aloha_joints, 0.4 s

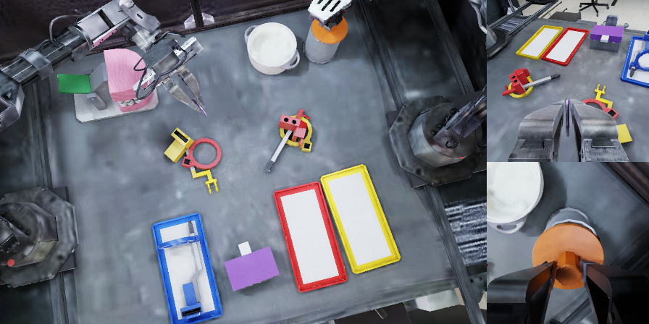R joints -59 2 17 0 71 -5, 296 -284 123, -1 -1 -100, 61 -80 0, 22. L joints 44 26 -2 -57 87 123, 156 42 155, -73 -43 -53, -45 89 -11, 2. Camera -159 20 887, 24 -5 -97, -23 -97 -1
[0.760, 0.451, -0.040, -0.986, 1.516, 2.149, 0.03, -1.024, 0.041, 0.294, 0.004, 1.242, -0.095, 0.35]

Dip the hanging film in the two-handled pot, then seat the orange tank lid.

[0.760, 0.451, -0.040, -0.986, 1.516, 2.149, 0.00, -1.024, -0.016, 0.142, 0.005, 1.420, -0.095, 0.00]
